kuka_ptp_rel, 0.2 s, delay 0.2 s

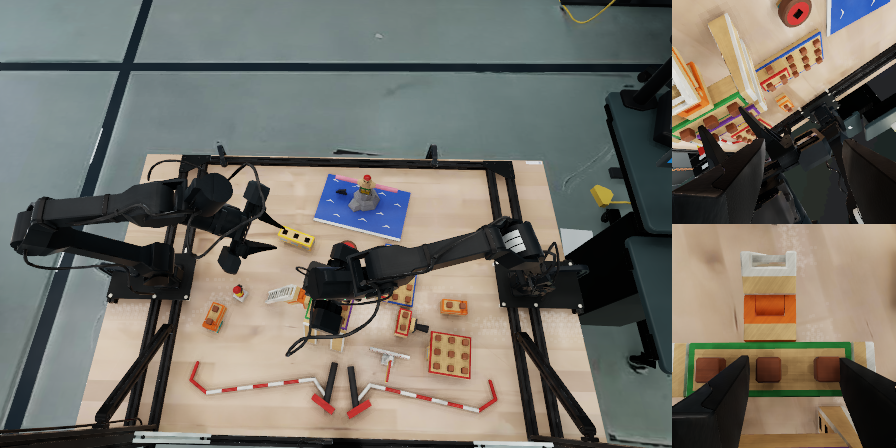R joints 12 120 106 -48 13 22, -65 55 156, 13 50 -86, 97 -24 1, 45. L joints 9 55 54 -37 6 -139, 24 152 255, 0 -78 -63, 81 -37 46, 42. Camera -307 13 1034, 42 1 -91, 2 -100 0

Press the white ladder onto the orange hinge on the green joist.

R: PTP_REL {A1 -0.19, A2 -0.20, A3 -0.93, A4 0.90, A5 -0.69, A6 -0.41}
R: GRIP(0.0)
L: GRIP(42.6)
